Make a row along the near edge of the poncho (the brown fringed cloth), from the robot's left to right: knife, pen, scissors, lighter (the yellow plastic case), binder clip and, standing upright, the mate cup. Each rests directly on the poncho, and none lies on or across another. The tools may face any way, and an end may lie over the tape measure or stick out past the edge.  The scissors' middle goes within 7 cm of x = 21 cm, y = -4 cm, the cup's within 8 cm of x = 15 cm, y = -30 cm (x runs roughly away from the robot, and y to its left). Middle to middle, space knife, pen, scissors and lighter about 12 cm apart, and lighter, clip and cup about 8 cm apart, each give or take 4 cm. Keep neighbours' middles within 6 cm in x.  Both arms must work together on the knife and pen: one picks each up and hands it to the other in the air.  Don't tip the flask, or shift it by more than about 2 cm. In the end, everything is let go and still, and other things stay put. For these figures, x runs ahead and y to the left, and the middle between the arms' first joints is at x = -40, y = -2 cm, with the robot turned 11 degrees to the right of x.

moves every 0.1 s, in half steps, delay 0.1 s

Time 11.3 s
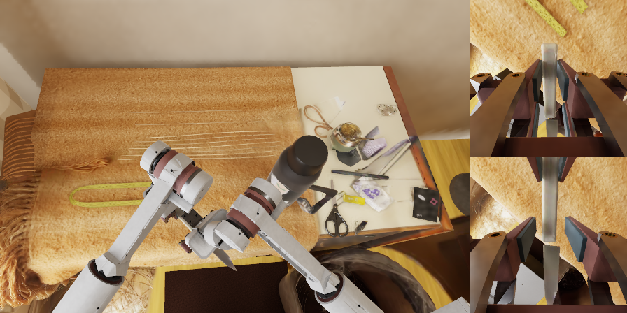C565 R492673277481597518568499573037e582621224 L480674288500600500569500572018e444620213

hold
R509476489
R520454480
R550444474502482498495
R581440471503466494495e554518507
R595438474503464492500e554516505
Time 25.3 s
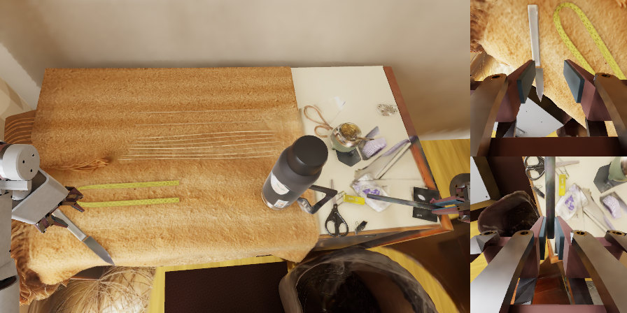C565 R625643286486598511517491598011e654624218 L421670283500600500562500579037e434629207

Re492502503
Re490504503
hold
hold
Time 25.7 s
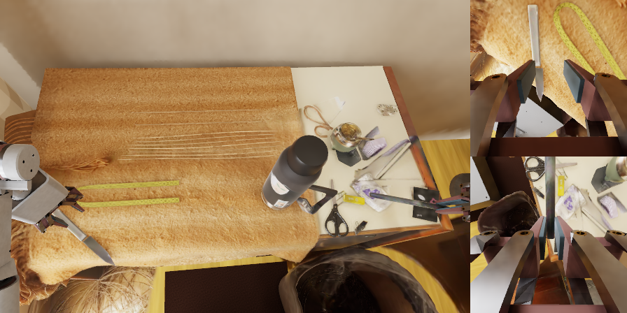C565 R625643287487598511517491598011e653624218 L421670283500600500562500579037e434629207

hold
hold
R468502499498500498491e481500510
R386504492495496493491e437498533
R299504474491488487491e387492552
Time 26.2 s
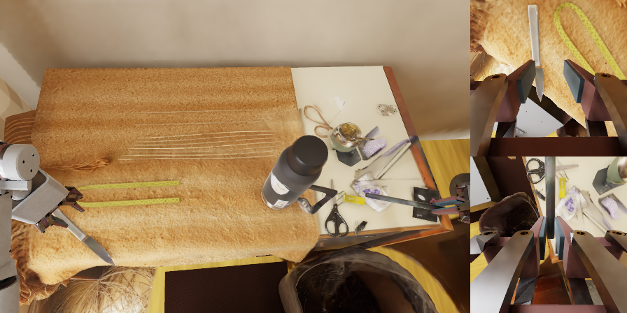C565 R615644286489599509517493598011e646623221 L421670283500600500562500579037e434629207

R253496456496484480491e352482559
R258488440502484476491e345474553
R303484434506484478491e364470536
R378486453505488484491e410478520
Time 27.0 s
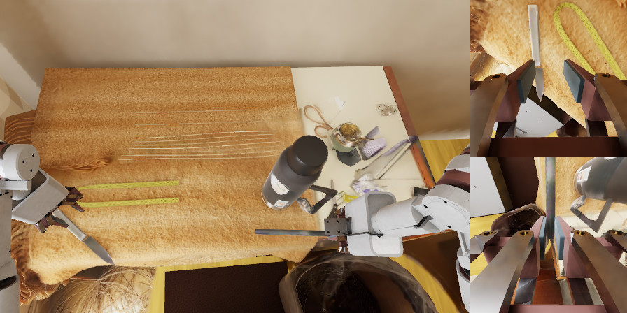C565 R562642271507599509504491600011e612618232 L421670283500600500562500579037e434629207

hold
R488504505500504502491e494502499
R452518516501512508491e472504496
R409536526501524514491e445508491
R373554531499534516491e419508487
R347570529497540516491e399508481
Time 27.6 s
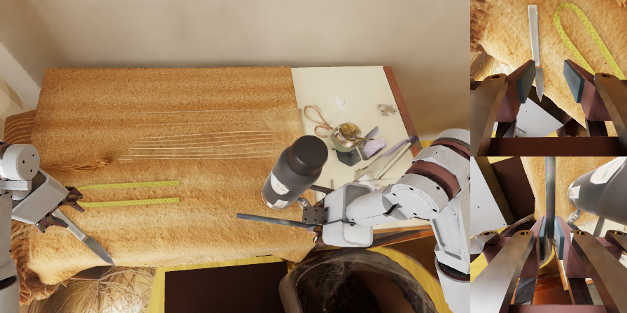C565 R545648278499600509523491597011e603619230 L421670283500600500562500579037e434629207

R334582519497542516491e390508472
R331590507497542514491e389506464
R340592492497542512491e391504458
R357588479497538510491e402502455
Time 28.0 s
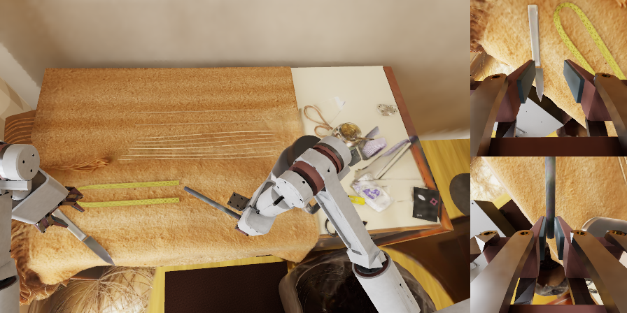C565 R515664282492599509551496586011e584620225 L421670283500600500562500579037e434629207

R380580471497530506491e417498459
R410562470498520504491e437496466
R448536477500512502491e462498477
R481514490e485500491
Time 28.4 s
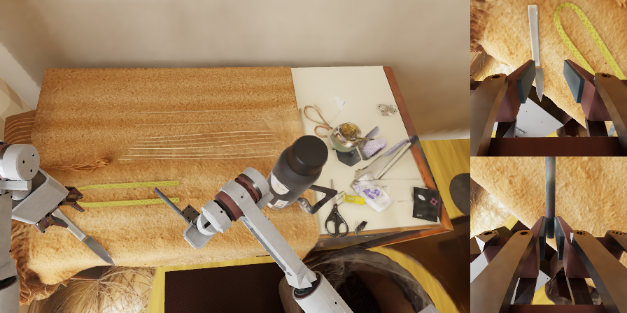C565 R493679277489599510568500574011e569620218 L421670283500600500562500579037e434629207

R496502498
hold
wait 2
L517500510500502498500e500496504
L561496532502506498500e503486510
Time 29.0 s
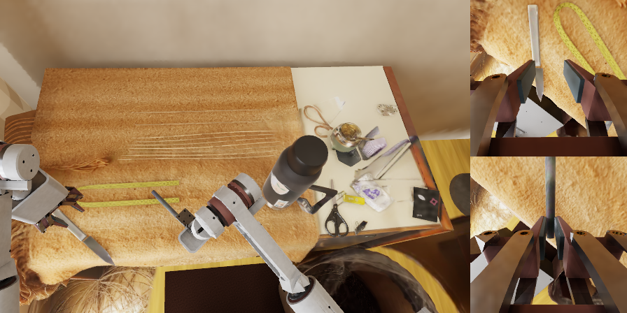C565 R491680276489599510569500573011e567620216 L422670283500600500562500579037e434628208

L614494548504512500500e510478519
L656496548504514500500e516470524
L676504534502512500500e520464526
L670512513498510500500e520462526
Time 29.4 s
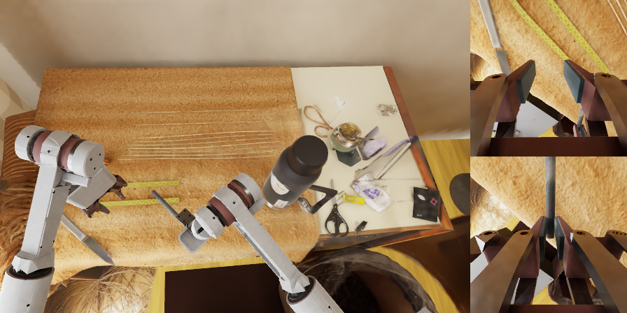C565 R491680276489599510569500573011e567620216 L453670293501600502567497574037e437623212

L645518497496506502500e520464522
L606520487e517472518
L561514487498502504500e509484509
L521506494e504490504
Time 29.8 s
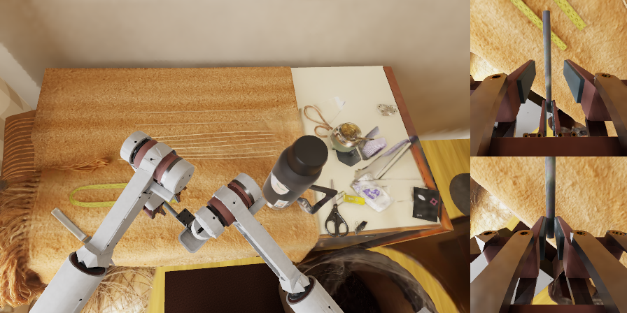C565 R491680276489599510569500573011e567620216 L477674291501600499570500572037e440618215

hold
hold
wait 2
R503474506
R509446511
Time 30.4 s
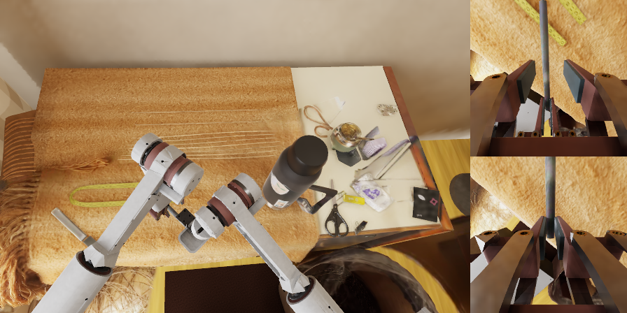C565 R492680276490599510568500573011e567620217 L477674291500600499569500572037e440617216

R505462508
R502490504
hold
hold
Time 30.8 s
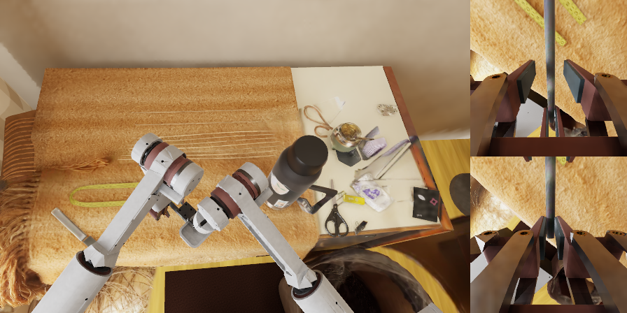C565 R492673278489599511569500573011e568617218 L477674291500600500569500572037e440617216

hold
L500500500500500500463
L500500500500500500463
L500500500500500500474
L500500500500502500491
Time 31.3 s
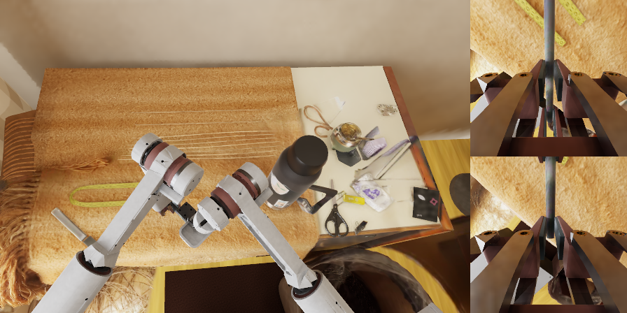C565 R492673277489599510569500572011e568617218 L477674291500600500569500573011e440617216

L500500500500502500491
L500500500500500500491
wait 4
R500500500498500500527
R500500500498500500527
R500500500500500500522
R500500500500500500505
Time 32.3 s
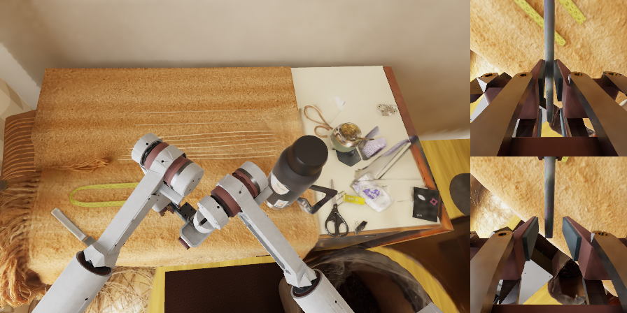C565 R492674277489599510568500573033e567617218 L477674291500600500570500572011e440617216

hold
hold
hold
R511478489
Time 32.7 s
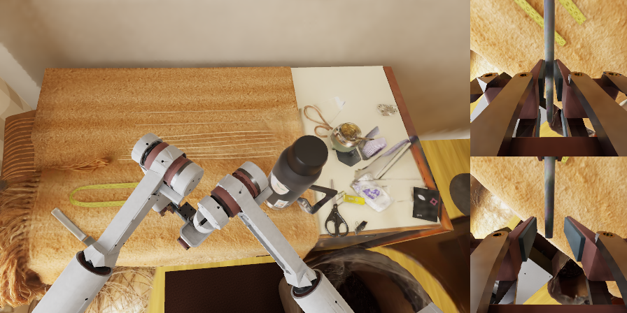C565 R492674277489599510568500573036e568618219 L477674291500600500569500572011e440617216

R520454480
R543444468504508502500
R564442453508518503500
R573448448508522503500
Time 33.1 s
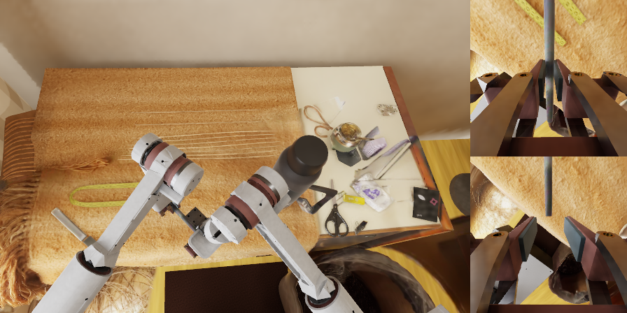C565 R501662270490599513573499568036e573622218 L477674291500600500569500572011e440617216

R571446448508522505500
R541468471506512503500
R510494495
hold
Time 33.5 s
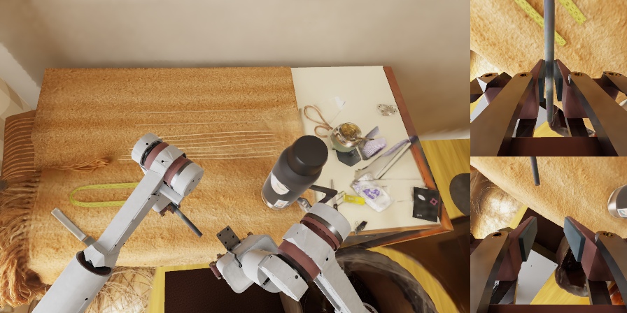C565 R510655264489598517579498561036e579629216 L477674291500600500569500572011e440618215

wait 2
L484508497e493514493
L443532485500500498491e474548474
L395558467498496496491e454582450
L362570450498492498491e446596433
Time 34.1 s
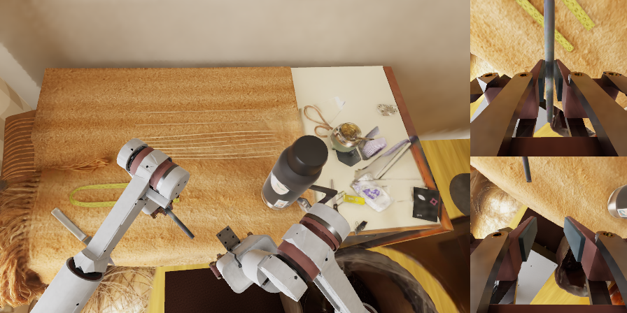C565 R510656264489598517579498561036e579629216 L466679288502600500569499573011e436625210

L362564444500492502491e450586429
L403544457500492502491e466558449
L462518481e486522479
L492504495
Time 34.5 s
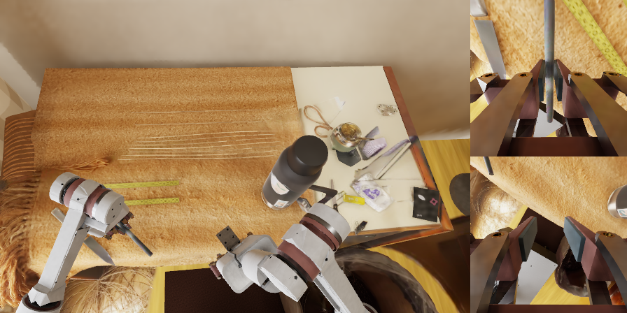C565 R510656264489598517579498561036e579629216 L445688280500600500565500576011e428638200

hold
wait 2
L500508500
L500518500500502500491
L500518500
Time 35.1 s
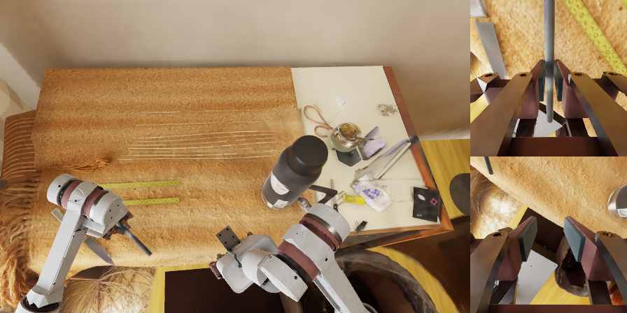C565 R510656264489598517579498561036e579629216 L446689280501600500565499576011e428638200

L498514498
L500508500500500500521
L500504500500500500521e490498503
L500500500500500500517e490496503
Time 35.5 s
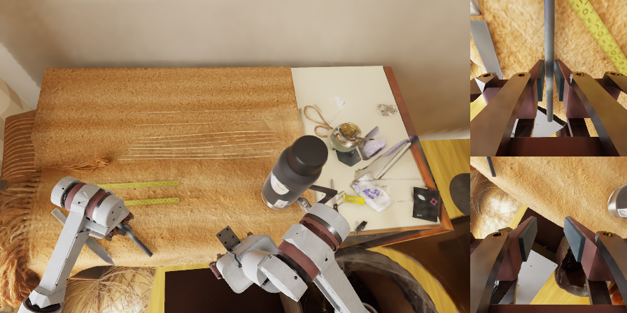C565 R510656264489598517579498561036e579629216 L446691280501600500566500576019e428639199

hold
hold
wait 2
L500476500
L500452500
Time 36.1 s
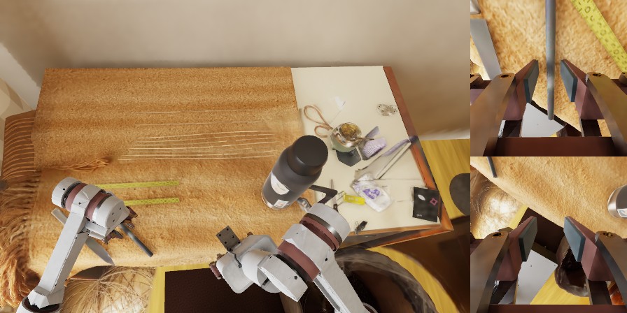C565 R510656264489598517579498561036e579629216 L445690279500600499566500575029e426639199

L491440465
L482438426
L478442412
L478442412
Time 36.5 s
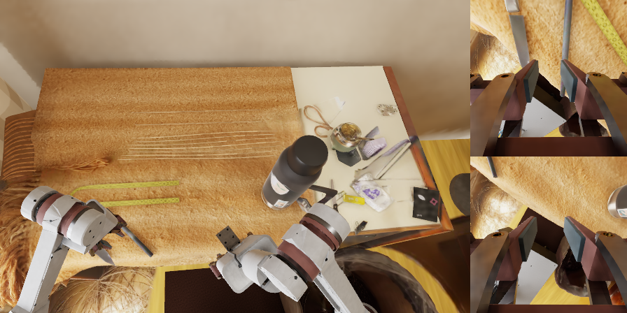C565 R510656264489598517579498561036e579629216 L442676267500600500566500575029e425641196

L478442412e482522472
L480442412e488518479
L478440412
L478440414
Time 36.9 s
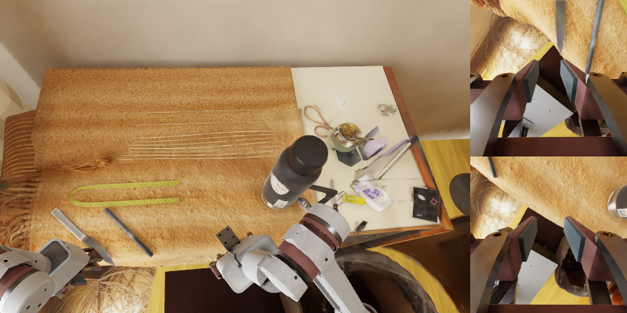C565 R510656264489598517579498561036e579629216 L437663248500600499566500576029e423646191

L488466451
L499492490
hold
hold
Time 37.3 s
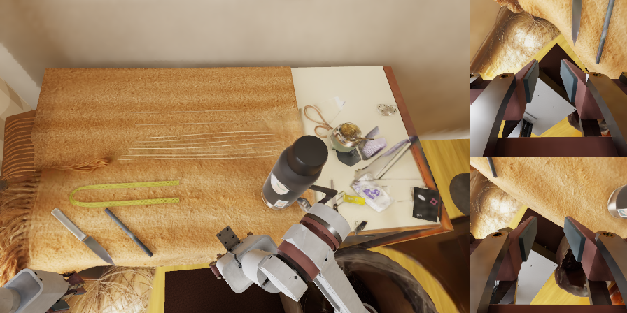C565 R510656264489598517579498561036e581631215 L435659242500600500565500576029e423647190

R513508507500504504500e512512495
R554532523501520510500e544542480
R615562540503540514500e584578457
R677586546505554514500e616600432
R728598538507562511500e639604406
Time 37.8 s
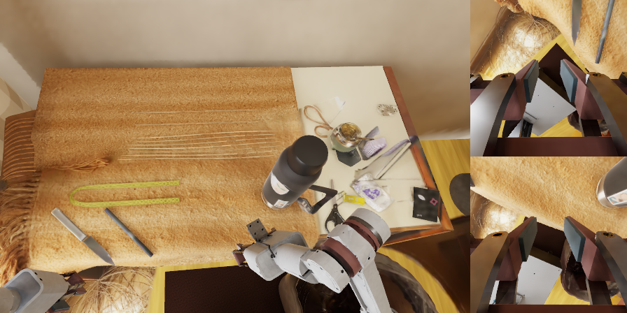C565 R527664270485596523590503544036e592640209 L435659242500600500565500576029e423647190

R755592519512564503500e644594388
R753574496514558497500e635572385
R712548483513544493500e609548399
R638526482507526493500e568524436
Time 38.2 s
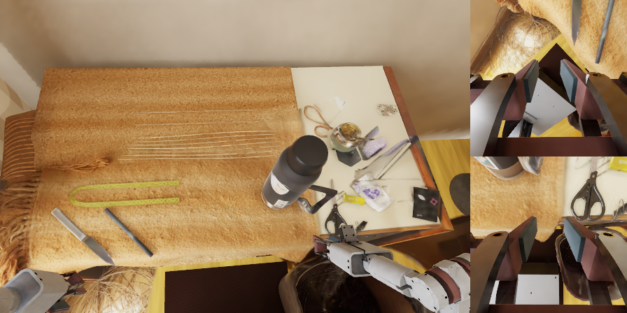C565 R576680274496593536600503503036e618657190 L435659242500600500565500576029e423647190

R555510493502510496500e526508474
R510502499
hold
hold
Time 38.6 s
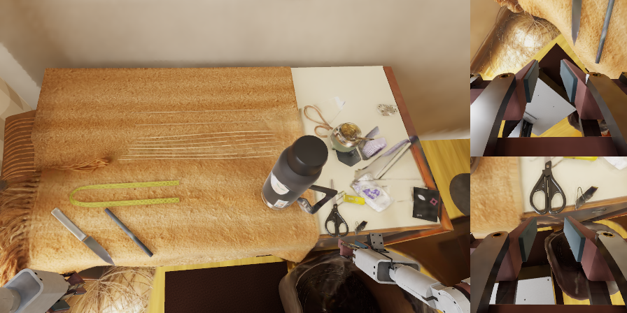C565 R589682272501593538600501495036e625659184 L435659242500600500565500576029e423647190

hold
R499506534504500500500e499496510
R497520606512498499500e495486536
R498528654516496497500e491476553
R503522627512496497500e494478548
R503508554506498499500e498490522
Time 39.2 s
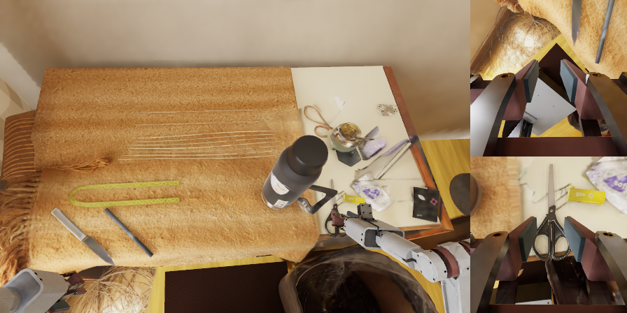C565 R588686298501588547600500497036e624657190 L435659242500600500565500576029e423647190

R501502510
hold
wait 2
R500510496
R501522492500502500500
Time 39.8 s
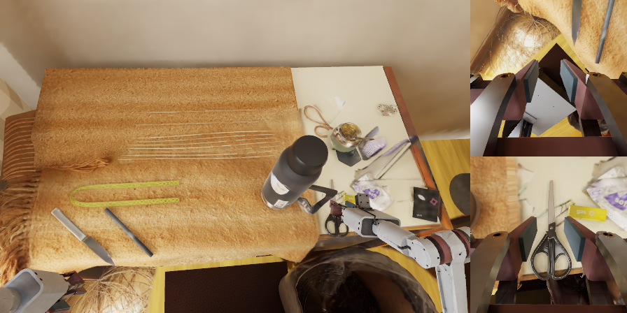C565 R588687299501588548600501497036e624656191 L435659242500600500565500576029e423647190

R501522490
R501522494
R500526498
R500522500
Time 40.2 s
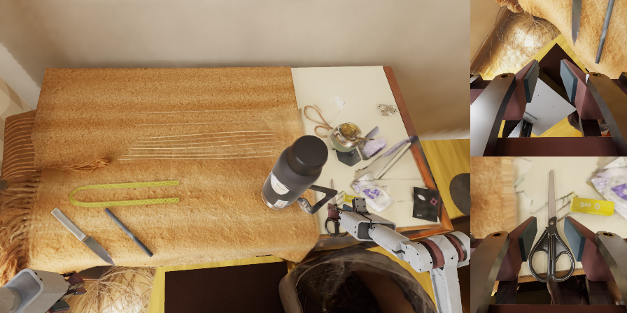C565 R588692298501588548600500496036e624657189 L435659242500600500565500576029e423647190

R500510500498500500465
R500502500498500500465
R500500500500500500476
R500500500500500500477
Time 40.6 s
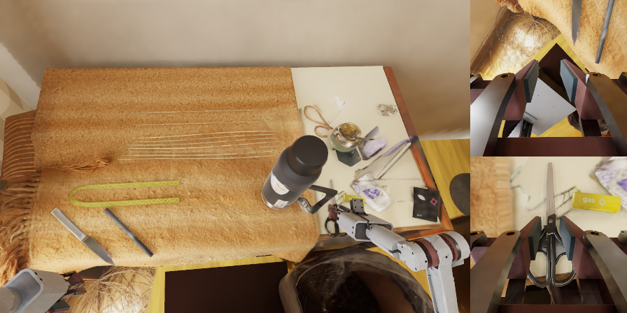C565 R588694298502588547600500496024e624657189 L435659242500600500565500576029e423647190

R500500500500500500477
R500500500500500500477
R500478500
R500456500
R499442462502484500490
R501438424502466500490
R506442408500462498490
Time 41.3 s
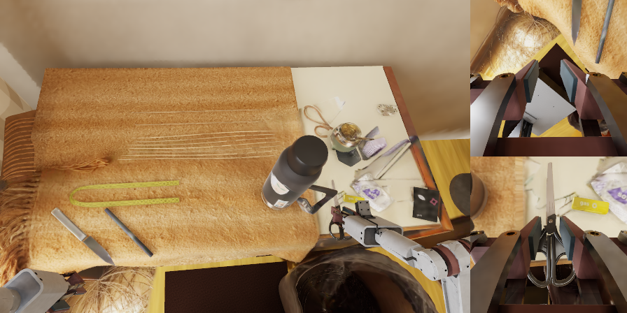C565 R587684292497588547600500506024e627657189 L435659242500600500565500576029e423647190

R506440408500462498490
R506440408500462500490
R506440410502464500490
R506440410502464500490
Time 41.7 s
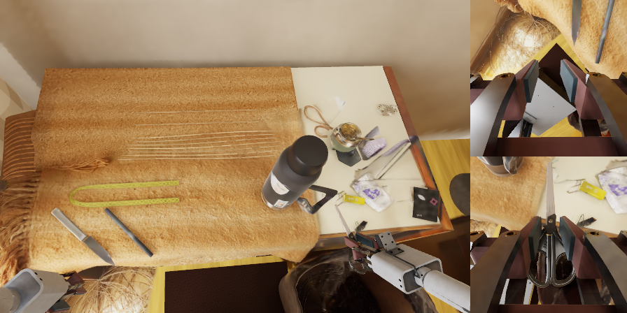C565 R587670269482588544593500538024e639657182 L435659242500600500565500576029e423647190

R506438408500462500490
R506464450500478500490
R505490492
hold
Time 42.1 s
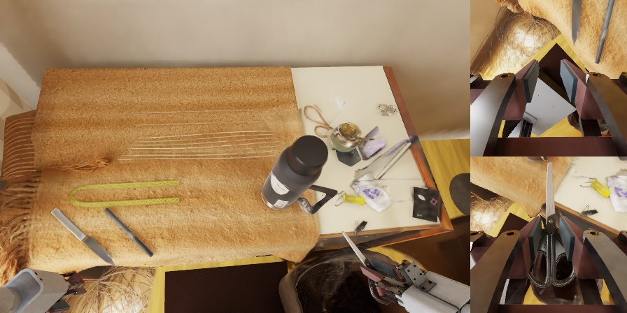C565 R589662258475588540585500552024e644656181 L435659242500600500565500576029e423647190

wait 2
R481502508502496500490e493500505
R437508533504486502490e476498526
R378516558506472505490e451494552
R331520571508460505490e431486572
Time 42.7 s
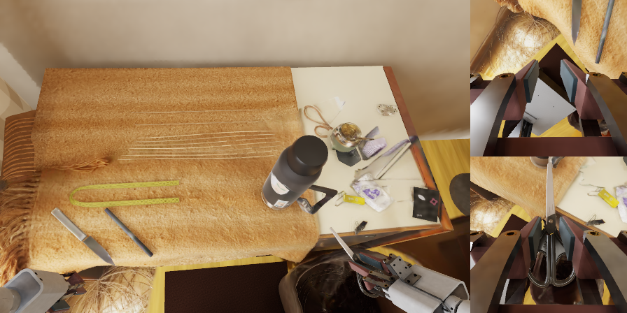C565 R576665264470587540579500561024e639655186 L435659242500600500565500576029e423647190

R303524575510454501490e420476585
R295526570514454495490e416466589
R306528561517456491490e418460585
R337528550517462489490e427458572
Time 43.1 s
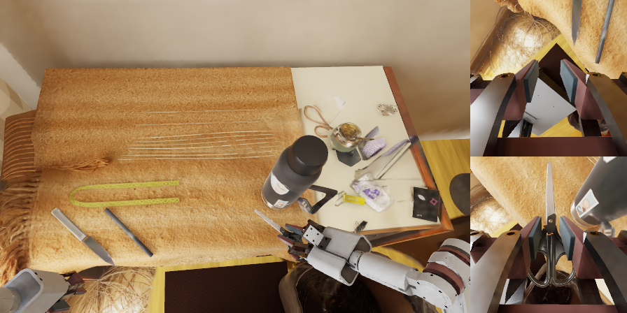C565 R534670279459584536554491584024e625650201 L435659242500600500565500576029e423647190

R380522538515470489490e443464555
R430514522511482493490e465476533
R473506508504494496490e485490515
R496500502
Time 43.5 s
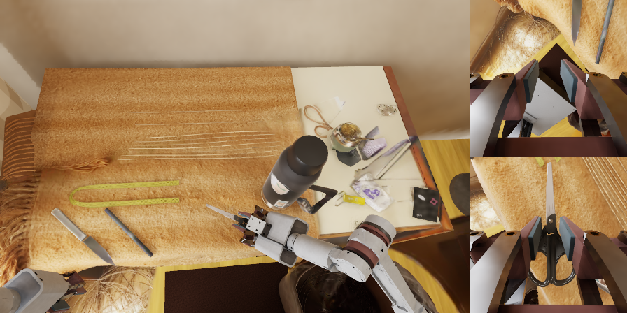C565 R517674284458583537541482589024e616645210 L435659242500600500565500576029e423647190

hold
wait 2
R488504503498504502490e488498503
R457514510492512503490e457494506
R416524515487520507490e417488509
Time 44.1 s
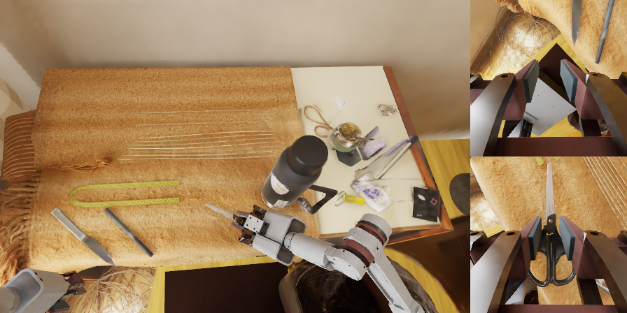C565 R516675285459584536544483588024e612644210 L435659242500600500565500576029e423647190

R383532510483524507490e391480506
R366540496482526504490e373472501
R365540482484526505490e374468493
R378538471488522503490e389468486
